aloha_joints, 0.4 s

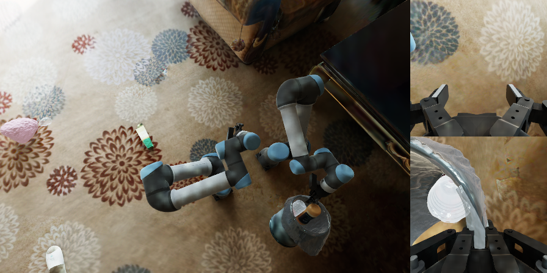R joints -17 -128 139 -125 -109 127, -311 -171 271, -26 42 -87, 47 -73 -49, 6. L joints -280 -139 122 -75 -65 -153, 206 8 355, 40 -10 -91, 73 -57 38, 79. Camera -12 331 1455, 26 -15 -96, -50 -87 0
[-4.893, -2.429, 2.134, -1.304, -1.141, -2.675, 0.93, -0.298, -2.230, 2.426, -2.175, -1.898, 2.215, 0.08]

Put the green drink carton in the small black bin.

[-4.222, -2.432, 2.376, -1.832, -1.174, -1.752, 0.93, -0.298, -2.230, 2.426, -2.175, -1.898, 2.215, 0.00]
